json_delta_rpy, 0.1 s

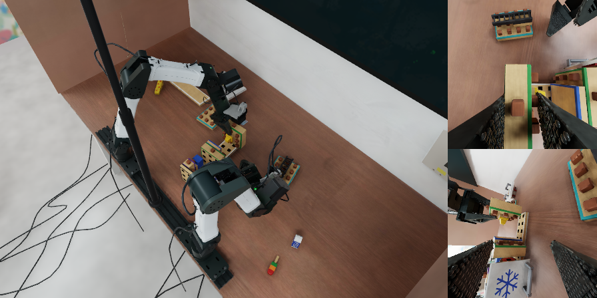R 302 -148 87, 46 82 -33, 17 -45 -87, 90. L 368 15 130, 8 -50 -86, -99 -14 -1, 43. Camera -168 -549 1070, 38 44 -81, 76 -65 0

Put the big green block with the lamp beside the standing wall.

{"right": {"grip": 1.00}, "left": {"position": {"x": 0.3, "y": -0.4, "z": -2.9}, "grip": 0.00}}
